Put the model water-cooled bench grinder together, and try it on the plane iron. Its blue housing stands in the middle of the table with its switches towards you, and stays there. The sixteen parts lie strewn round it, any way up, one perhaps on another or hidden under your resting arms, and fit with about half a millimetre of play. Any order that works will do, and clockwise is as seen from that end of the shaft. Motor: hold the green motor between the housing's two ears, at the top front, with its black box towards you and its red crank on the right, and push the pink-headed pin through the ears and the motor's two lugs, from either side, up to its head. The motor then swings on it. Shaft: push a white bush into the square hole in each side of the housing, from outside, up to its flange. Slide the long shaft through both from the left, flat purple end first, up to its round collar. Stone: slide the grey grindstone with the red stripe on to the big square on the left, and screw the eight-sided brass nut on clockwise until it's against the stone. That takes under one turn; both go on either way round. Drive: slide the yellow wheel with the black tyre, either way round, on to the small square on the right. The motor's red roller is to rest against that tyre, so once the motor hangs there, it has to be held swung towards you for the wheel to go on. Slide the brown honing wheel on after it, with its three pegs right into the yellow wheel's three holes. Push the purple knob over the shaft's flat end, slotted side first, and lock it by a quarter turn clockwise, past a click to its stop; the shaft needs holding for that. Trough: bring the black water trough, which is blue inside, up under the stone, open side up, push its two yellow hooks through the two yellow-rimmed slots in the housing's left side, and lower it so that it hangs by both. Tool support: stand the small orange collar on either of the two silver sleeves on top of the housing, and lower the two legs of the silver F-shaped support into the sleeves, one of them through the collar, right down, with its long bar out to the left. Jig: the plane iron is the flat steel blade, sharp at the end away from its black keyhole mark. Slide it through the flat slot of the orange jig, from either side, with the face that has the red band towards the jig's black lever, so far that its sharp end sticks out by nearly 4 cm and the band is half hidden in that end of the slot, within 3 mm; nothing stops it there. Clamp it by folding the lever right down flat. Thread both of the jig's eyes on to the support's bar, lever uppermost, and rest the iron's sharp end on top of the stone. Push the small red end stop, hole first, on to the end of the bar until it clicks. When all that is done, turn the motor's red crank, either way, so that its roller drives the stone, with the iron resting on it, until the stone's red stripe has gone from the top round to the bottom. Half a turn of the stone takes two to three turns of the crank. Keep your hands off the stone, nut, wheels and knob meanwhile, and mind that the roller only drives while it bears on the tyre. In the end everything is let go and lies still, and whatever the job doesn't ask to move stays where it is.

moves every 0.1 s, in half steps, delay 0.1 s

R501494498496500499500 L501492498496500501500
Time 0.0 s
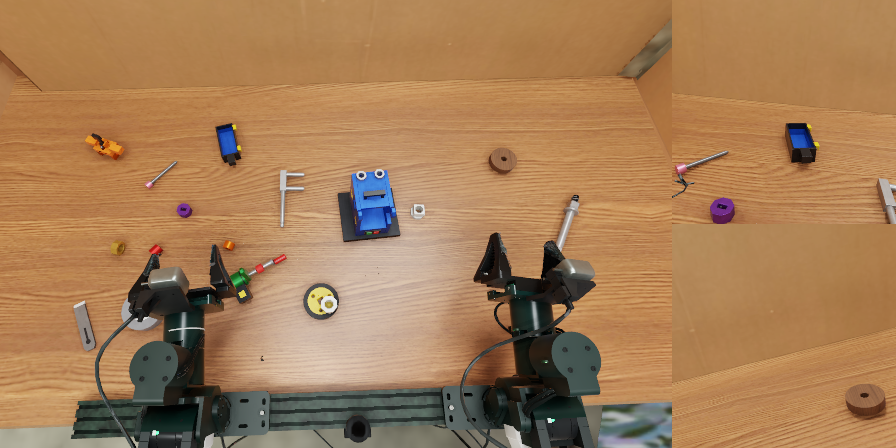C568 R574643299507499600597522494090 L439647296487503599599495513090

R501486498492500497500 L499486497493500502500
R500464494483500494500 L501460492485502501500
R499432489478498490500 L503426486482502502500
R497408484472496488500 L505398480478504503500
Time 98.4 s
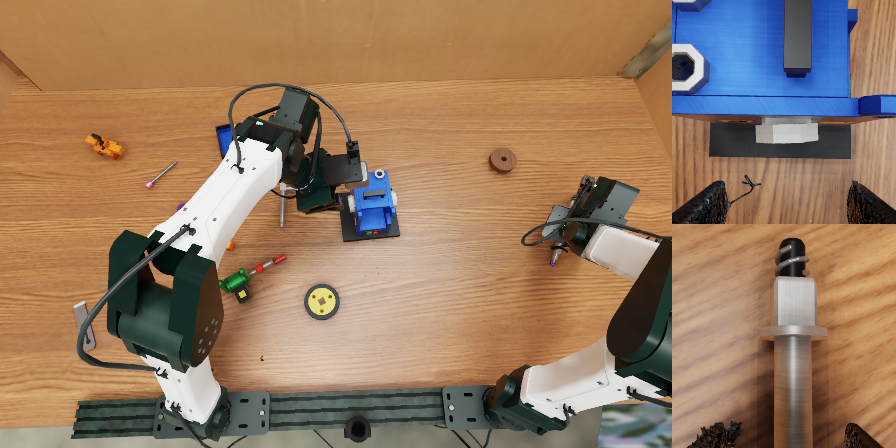C568 R625692324538582543587484453039 L502667329551586506511500401043

R519508519
R521512520
R519512519
R518510517
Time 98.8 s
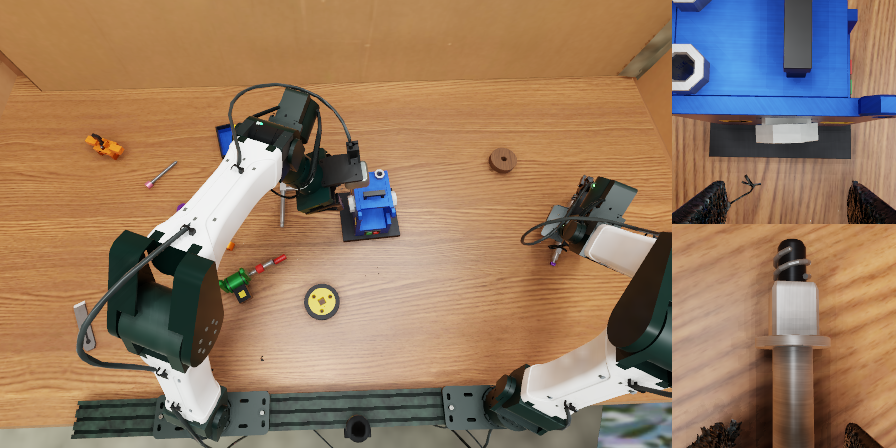C568 R626693325538582543587484453039 L502667329551586506511500401043

R516504516
R514500513
R514498513
R513500513
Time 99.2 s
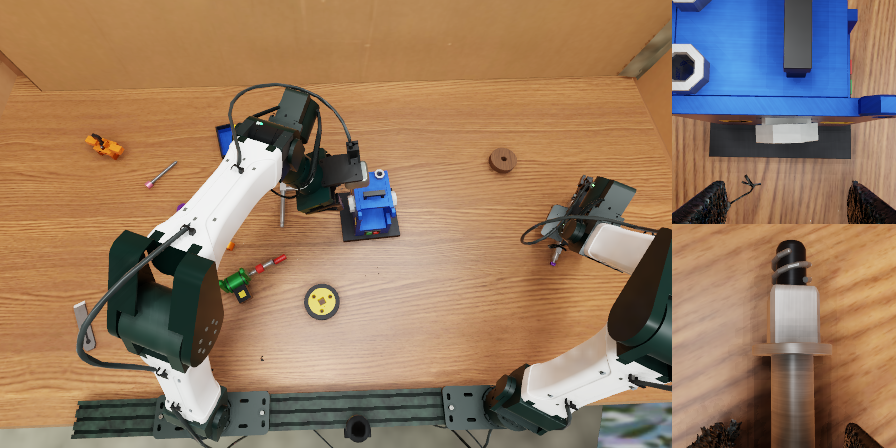C568 R626694326538582543587484453039 L502667329551586506511500401043

R513500513
R508500509
R502500505
hold
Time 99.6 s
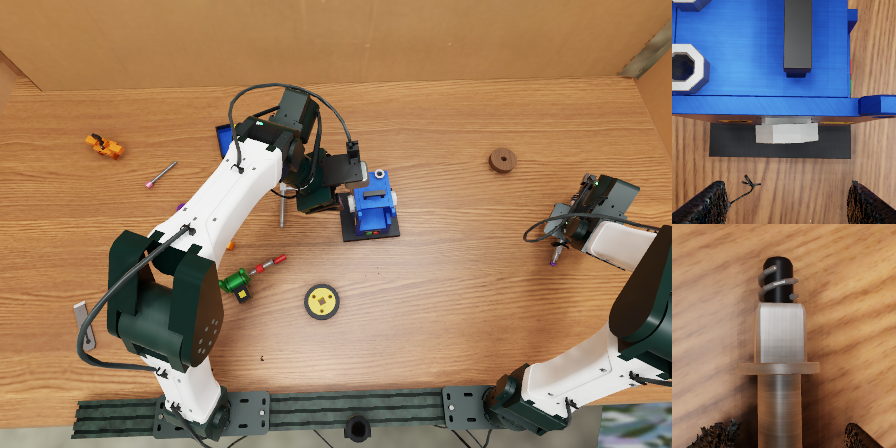C568 R628694327539581543586483453039 L502667329551586506511500401043

hold
hold
hold
hold
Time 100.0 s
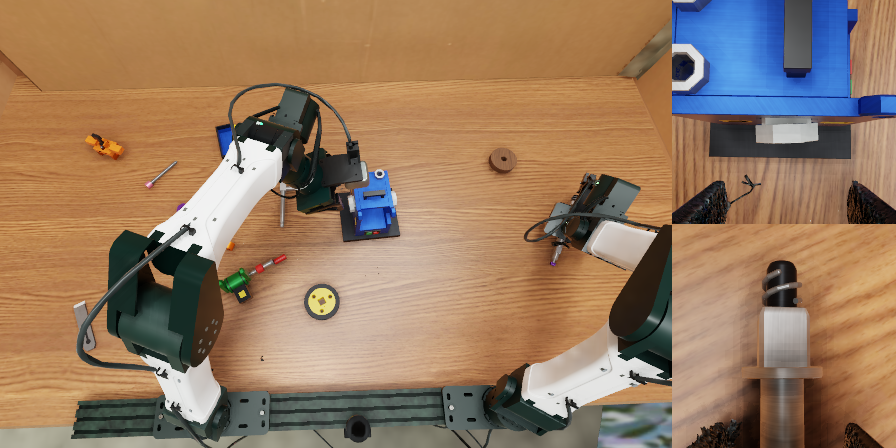C568 R628694327539581543587484453039 L502667329551586506511500401043

R500500500500500500461
R500502500500500500461
R500502500498502499485
R500500500499502497485
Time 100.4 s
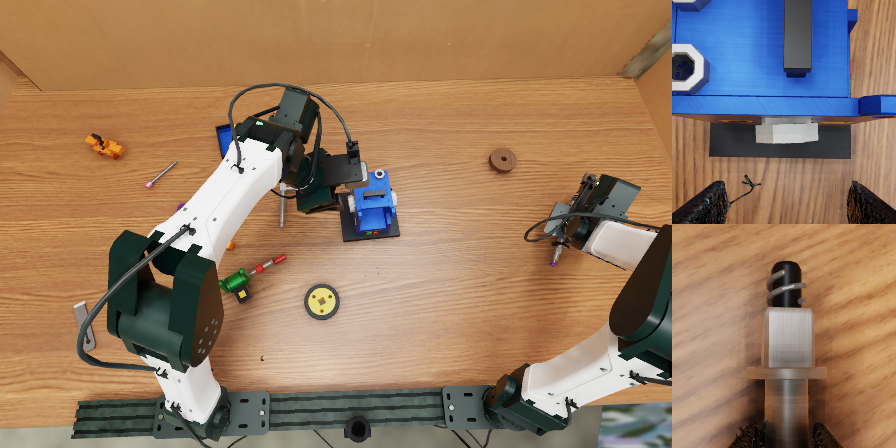C568 R628694327538581544587484453016 L502667329551586506511500401043

R501500498499500497485
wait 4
R498494499 L497502497496498499500
R501488498 L494502494492496497500
R491474501500498500490 L487506483484490492500
R482458504499494502490 L479508474476482490500
R459444507501484504490 L473510461467476486500
R440432520505476504490 L474504453461472484500
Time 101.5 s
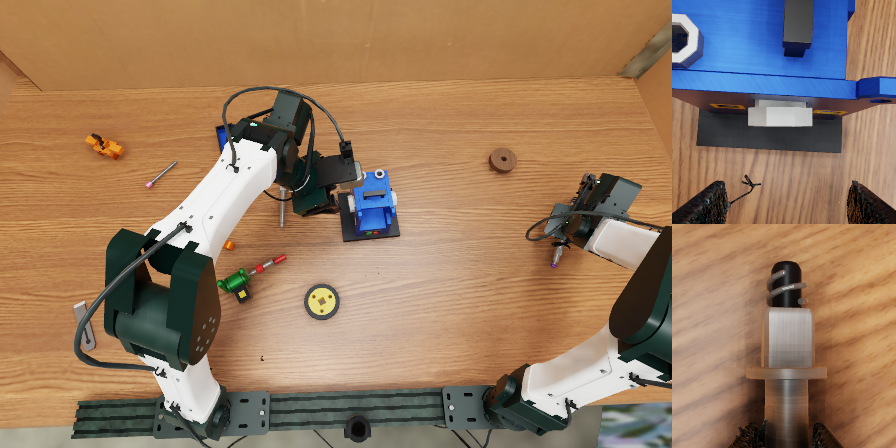C568 R627694326537583541587484454016 L500668328552585503514495401043

R424428529509468503490 L478494454463472483500
R414434528511464506490 L484488461466472482500
R419448521508466507490 L488488466472476484500
R415458509507466511490 L488490466472476484500
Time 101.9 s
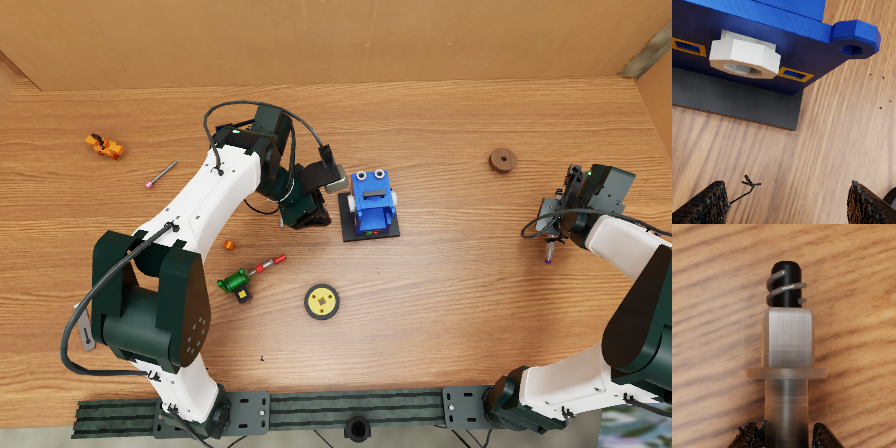C568 R616687328528585545594486468016 L495670321558581495528474408043

R407464500504464512490 L489490464470476483500
R411466495504464512490 L489488464471478486500
R406470489502462511490 L490486467471478486500
R403472481502462513490 L490486467472478484500
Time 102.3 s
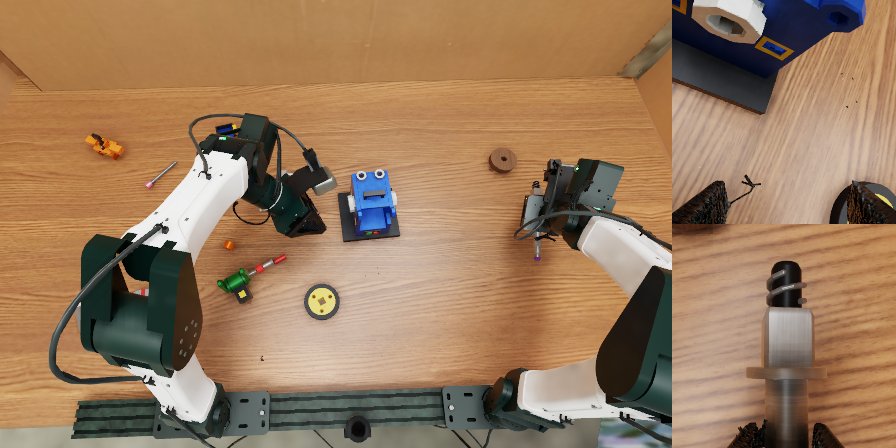C568 R604682329516586549598490484016 L492670317563577490537459417043

R407474481502464513490 L491486470472478484500
R406472478502464513490 L490486467471478486500
R405474474502462513490 L492484468469478485500
R409476471502464513490 L493484470473478486500
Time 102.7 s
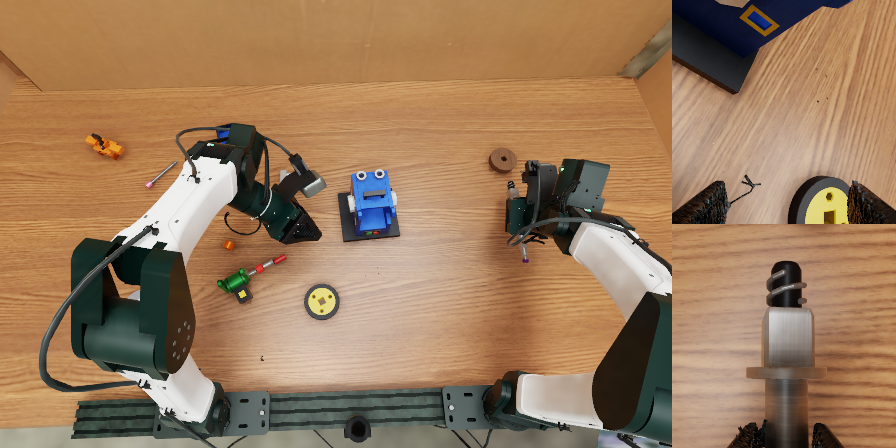C568 R593680327505587550600494499016 L490670313568572487542447426043

R411476465504464514490 L493484472472478484500
R408474460502462513490 L493482470470476483500
R412476459501464515490 L493482472472478484500
R411476459503464516490 L495482473472478484500
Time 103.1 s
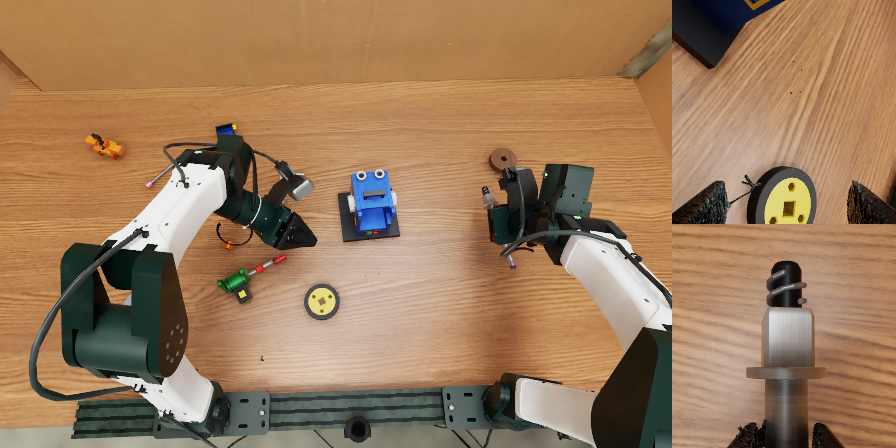C568 R578676323491587548598500519016 L488669308574565485547433442043

R411478452501462515490 L495480473472478484500
R416480450501464515490 L496482473473478486500
R416478448500462517490 L496480475471478486500
R416478442500462517490 L494480475470476483500
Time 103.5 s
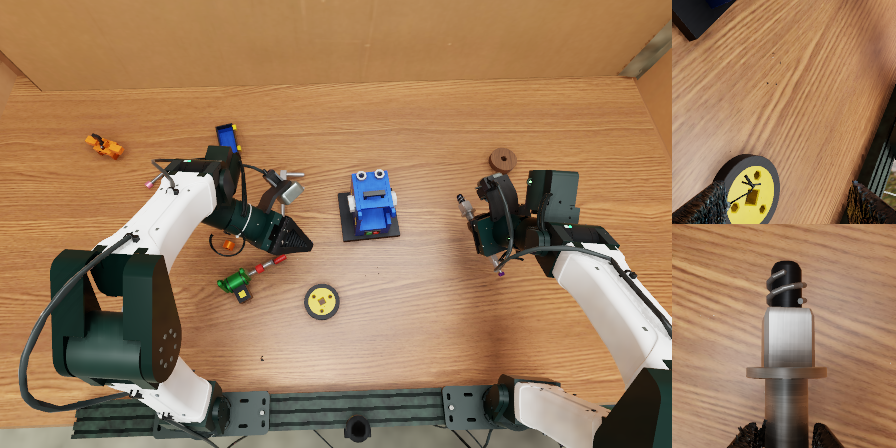C568 R567674317478586545593505536016 L486668304580559485548423458043

R421480441500464517490 L495482477472478484500
R422478437500464517490 L495480477472478484500
R423480434500462519490 L497478478470478483500
R427482435500464519490 L496478480472478484500
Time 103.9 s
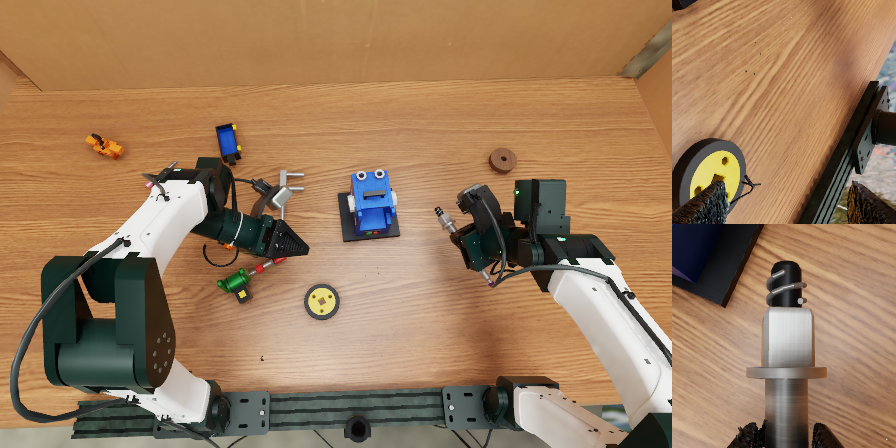C568 R556671310466585540585510551016 L485666301585551486547415475043

R428480433500462519490 L496478480472478484500
R426480426499460521490 L495478479468476483500
R432482432500464519490 L496478482472480484500
R425480440497462520490 L495478484470478481500
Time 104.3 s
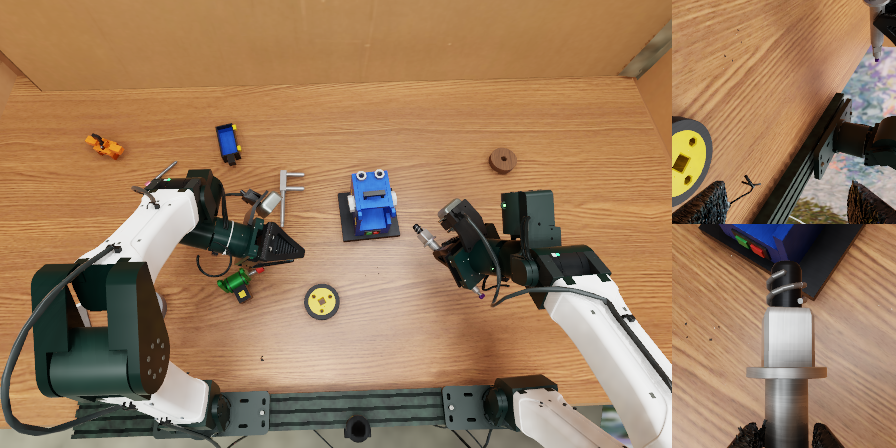C568 R546668301455583533574515566016 L483664298589544489543410493043

R414480447497460522490 L496476482469476481500
R428482456495466520490 L495478484474480485500
R424480474495468520490 L498480489475482485500
R416480486495466520490 L497482490477482486500
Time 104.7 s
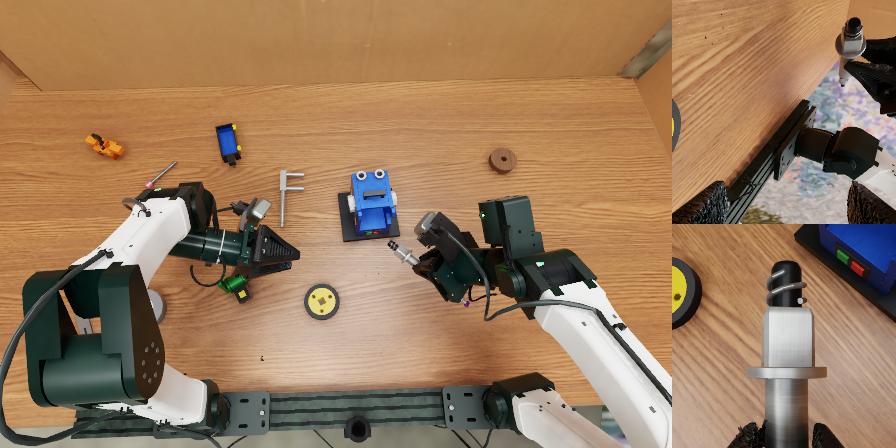C568 R536667295445580522560520578016 L482662296593536492537408510043

R410476492497466520490 L498484489477484486500
R405472495499468521490 L499484491483486488500
R403474494497468520490 L500486494489490490500
R406476491495470520490 L500488494490492492500
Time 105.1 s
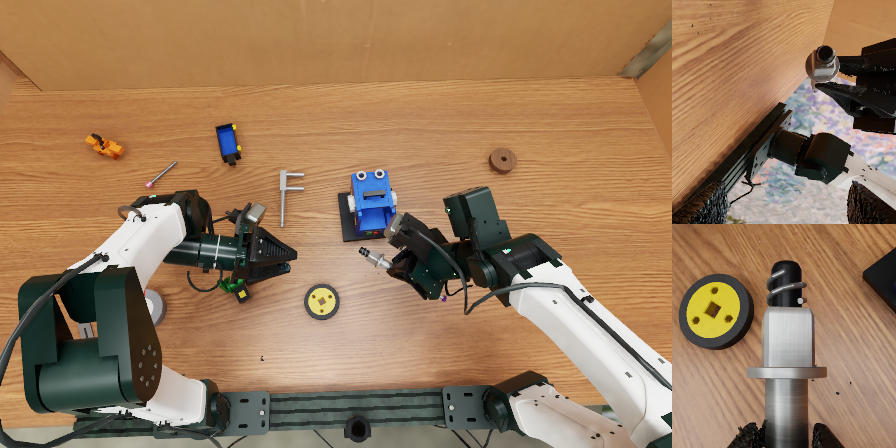C568 R523667294438578511545524586016 L481661295595531496531408522043

R431478491494478517490 L499490496494494494500
R441478488494482517490 L499492496495496496500
R444478489497484516490 L499492496497496497500
R443480487495484515490 L499494496
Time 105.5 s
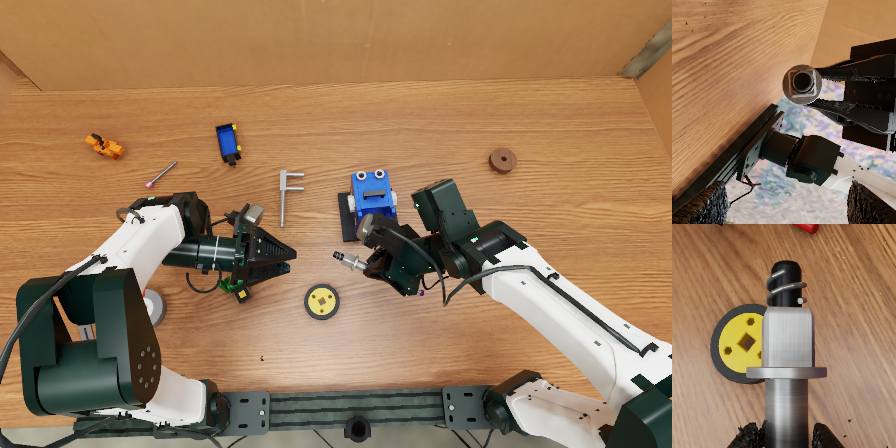C568 R514667294435576503534526590016 L481660295595530497530408524044

R452480486495488515490 L499494496
R458480488495490513490 L501496498
R464478488494490513490
R472480490494492511490
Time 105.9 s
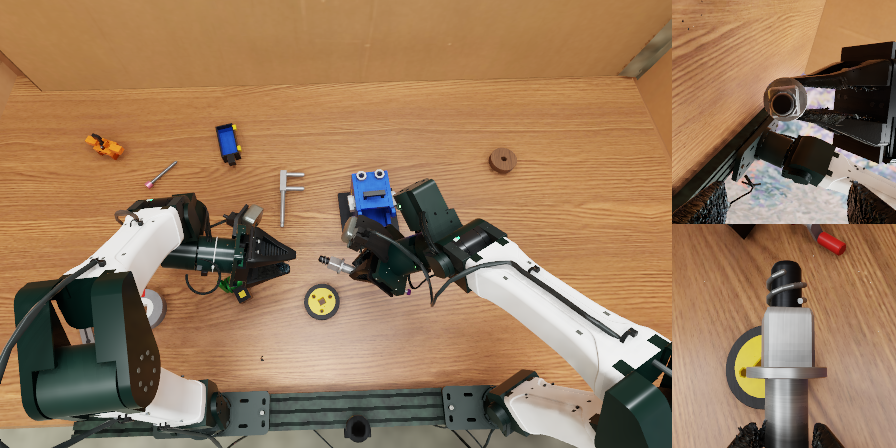C568 R507667293433574498527528592016 L481660294596529498528408525044

R474480491496494511490
R472480488496492511490
R468480487494492511490
R470482488494492511490
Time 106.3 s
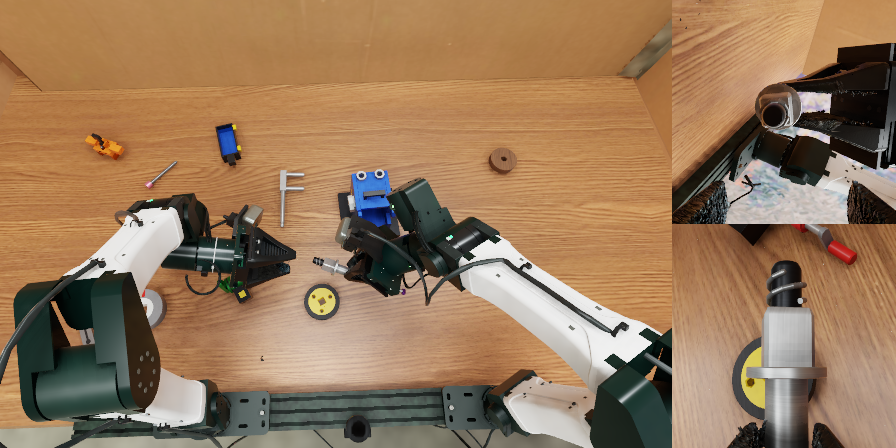C568 R505667292432573496525528593016 L481659294596528498528408526044

R475480492496494511490
R481478494496496511490
R484478492496496511490
R484478492496496511490
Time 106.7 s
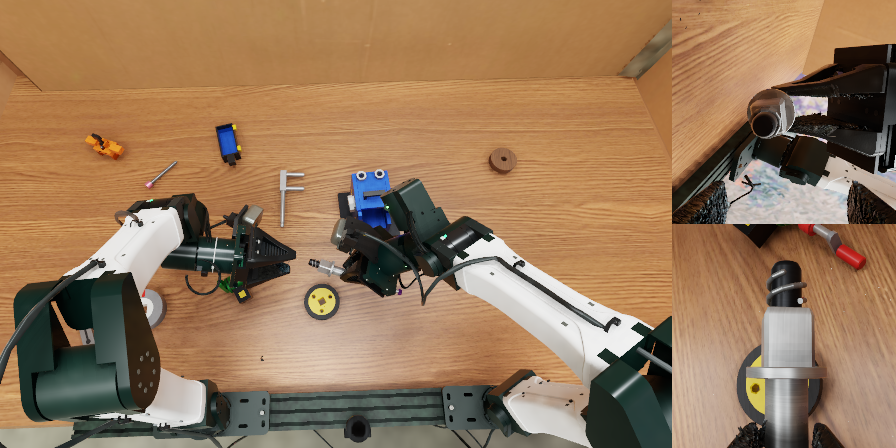C568 R503668292432573494523529593016 L481659294596528498528408526044

R484480492497496509490
R486480493495496509490
R487482494497496508490
R491488495496498505490
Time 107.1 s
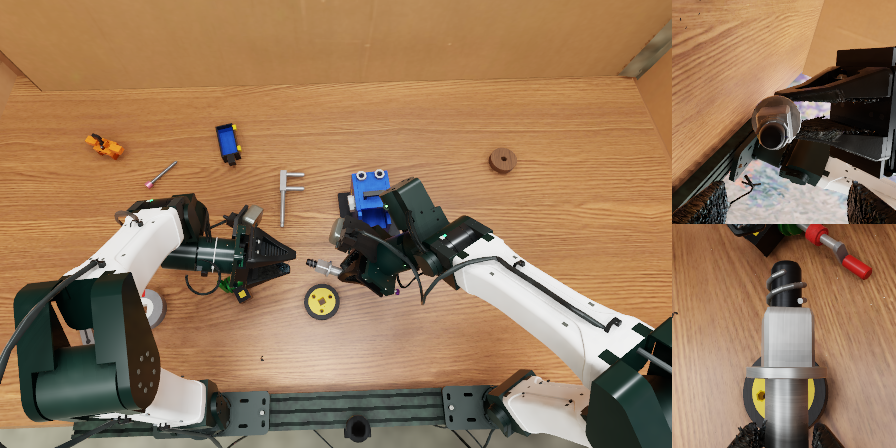C568 R502666292430571493521530593016 L481659294596528498528408526044

R498496495
hold
hold
hold
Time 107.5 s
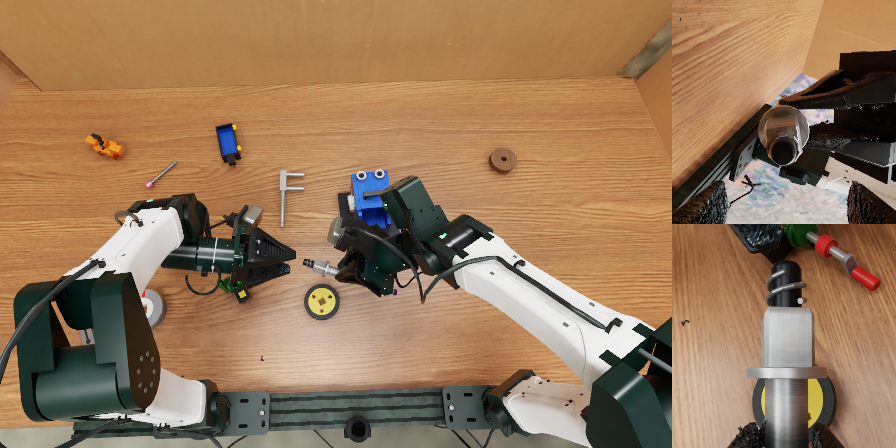C568 R501665291429569492520532593016 L481659294596528498528408526044

hold
hold
hold
hold
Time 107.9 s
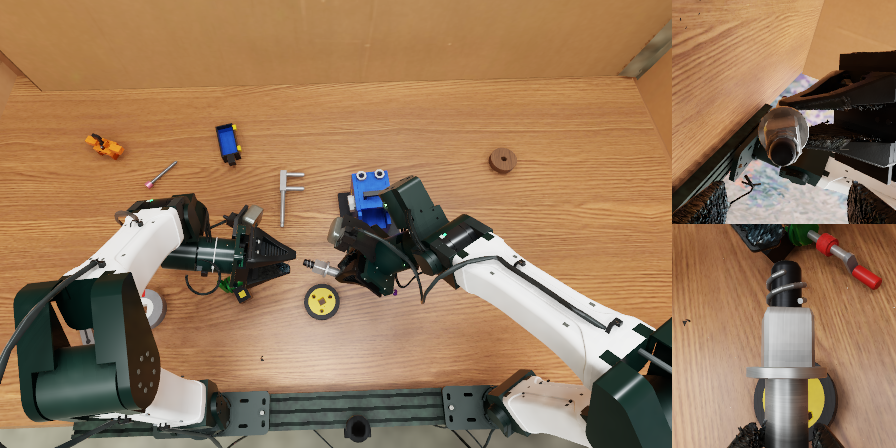C568 R501665291429570491520532593016 L481659294596528498528408526044

L513504498498502499500
L527510495
L537512496
L543508492491502495500
L530502491485500495500
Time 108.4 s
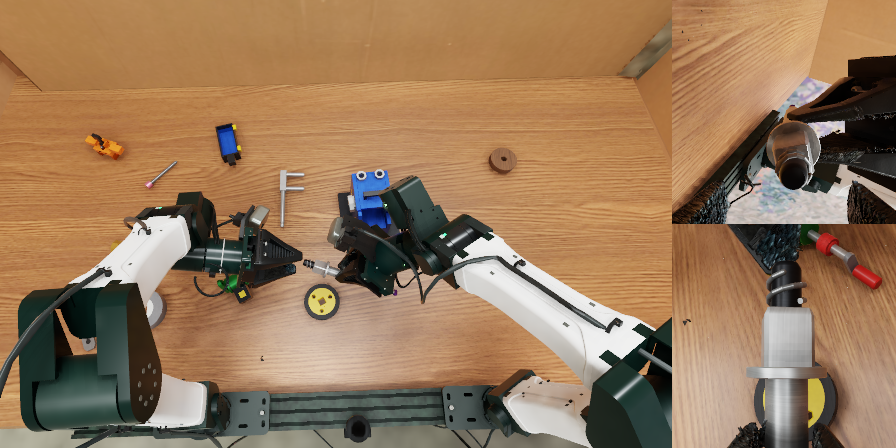C568 R501665291429570491520532593016 L485662294596529499529407521044

L524502491482498496500
L525502496489500496500
L527502495491500497500
L525502494490500499500
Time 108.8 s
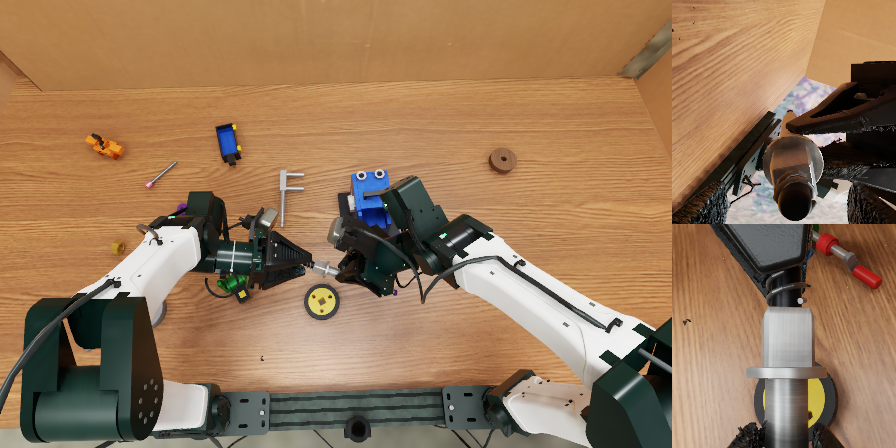C568 R501665291429570491520532593016 L488663294596528499528407523044

L522500493488500498500
L522500493488500498500
L523504495490502499500
L523502493490502499500
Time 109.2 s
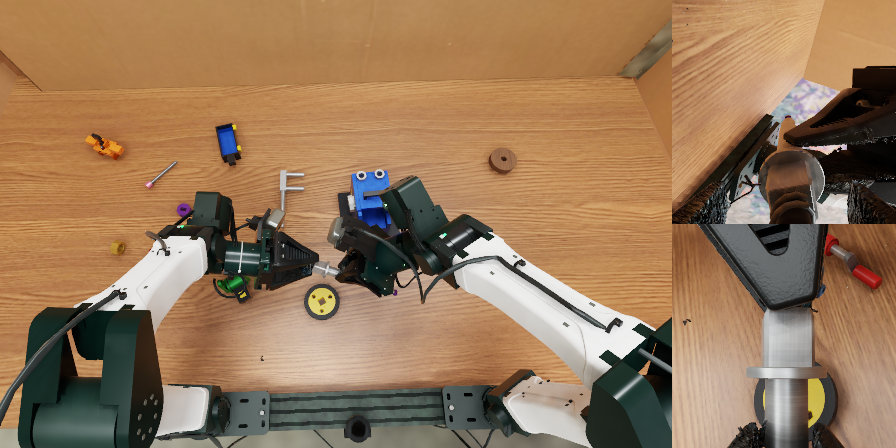C568 R501665291429570491520532593016 L491663294596528499527407524044

L516502495492502499500
L511500493492500499500
L508500496
L506500496
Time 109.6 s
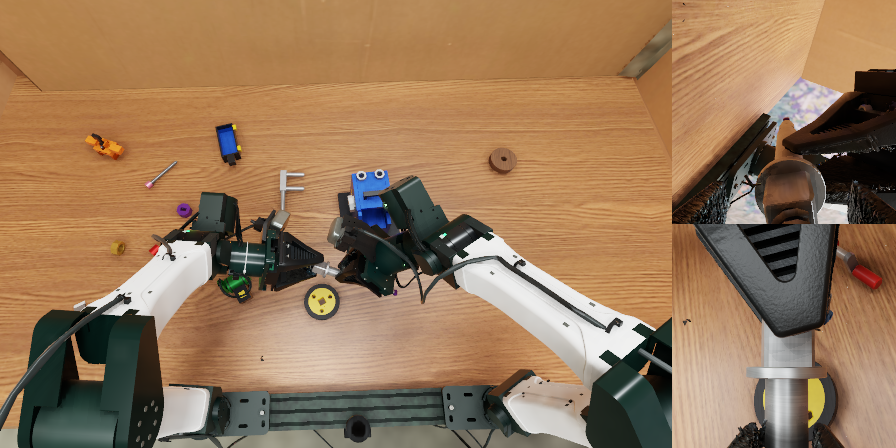C568 R501665291429570491520532593016 L493664294596528498527407526044

L506500496
L506500496
L505500498
hold
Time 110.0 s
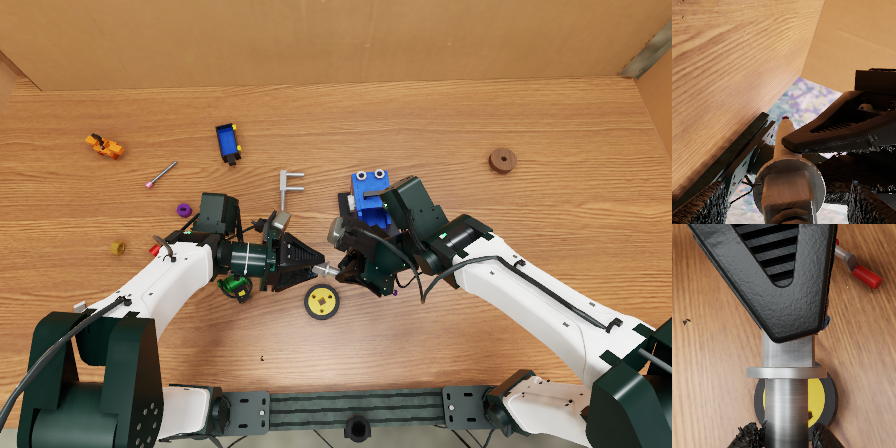C568 R501665291429570491520532593016 L493664293596527498527408527044

hold
hold
hold
L500500500500500500460
L500500500500500500460
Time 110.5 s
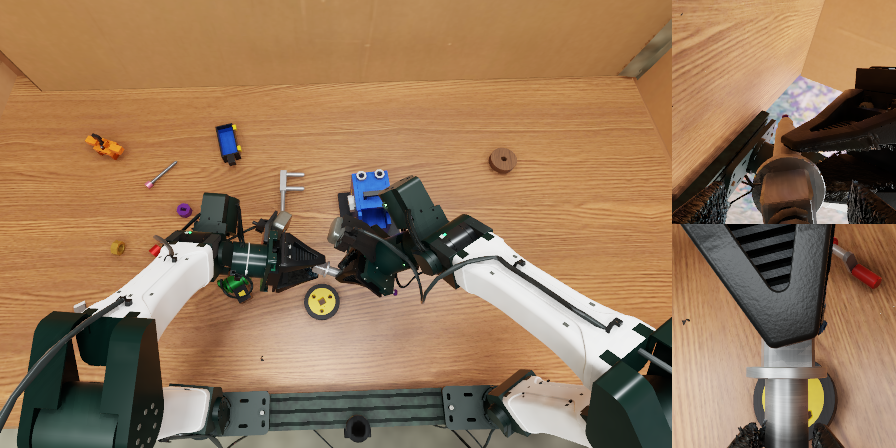C568 R501665291429570491520532593016 L494664293596527498527408527032

L500500500500500500481
L500500500500500500481
L500500500500500500481
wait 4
R500500500500500500514
R500500500500500500512
R500500500500500500509
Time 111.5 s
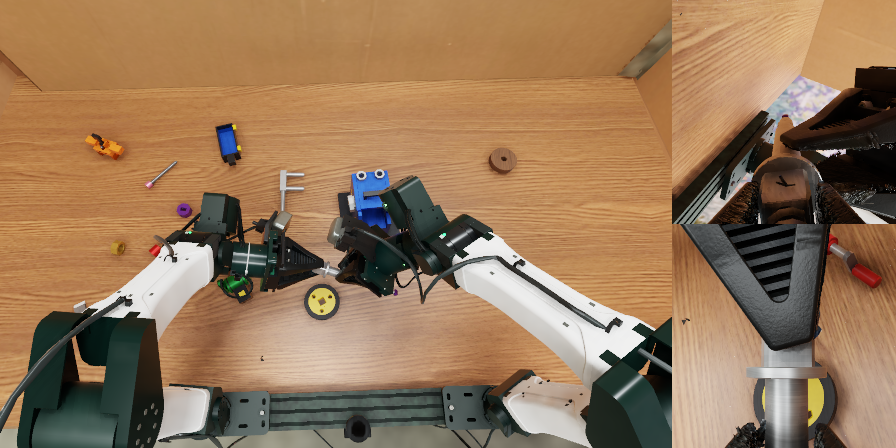C568 R501665291429570492520532593022 L494664293596527498527408527019

hold
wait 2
R510494501
R520486505
R524478504
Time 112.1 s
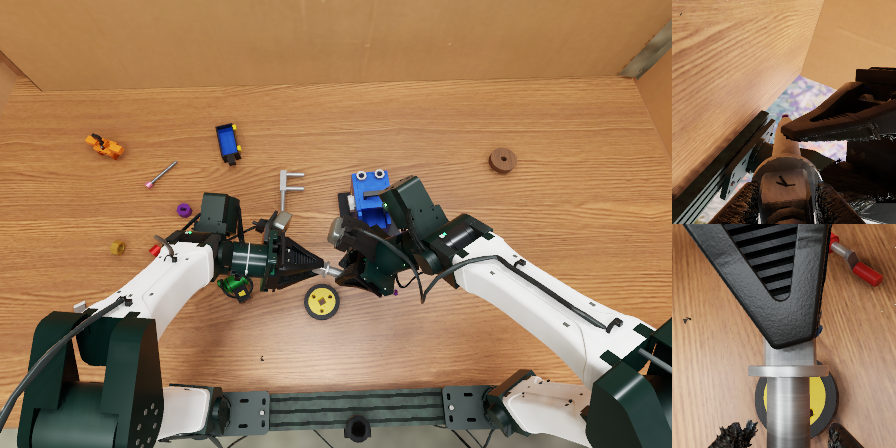C568 R502665291430570491521533592027 L494664293596527498527408527019

R523470508505500504500
R533452507506498506500
R544436507508498507500
R531442509511496510500
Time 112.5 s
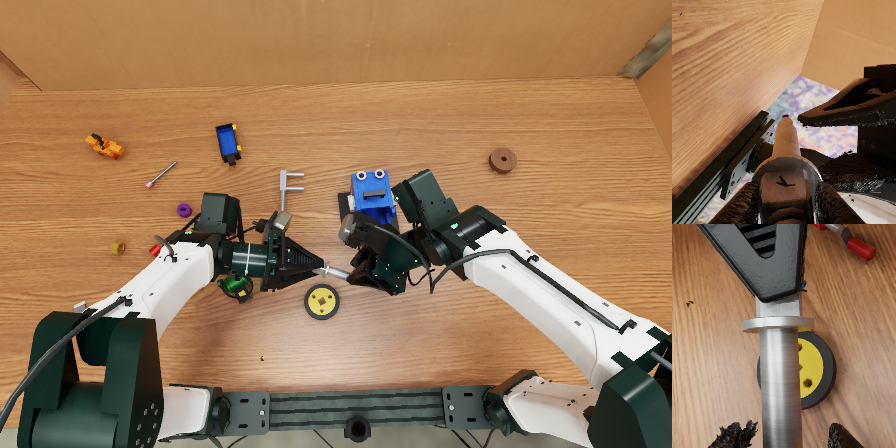C568 R508663291432572489524536590027 L494664293596527498527408527019

R511458506513494511500
R501478498508494507500
R501486496504496506500
R501484498504498506500
